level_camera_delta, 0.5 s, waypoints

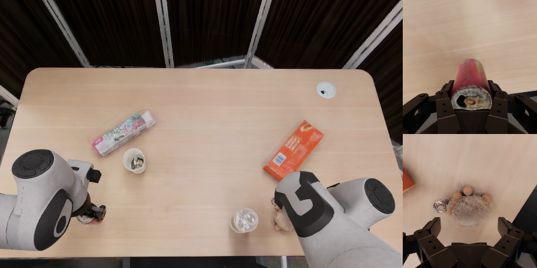R 291 816 56, -16 99 -5, 35 1 -94, 85. L -312 786 58, -4 98 -21, 99 0 -17, 48. Camera 890, 1 93 37, 100 -2 0

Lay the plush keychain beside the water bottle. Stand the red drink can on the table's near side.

R520449533499500500499 L649511467500499500500
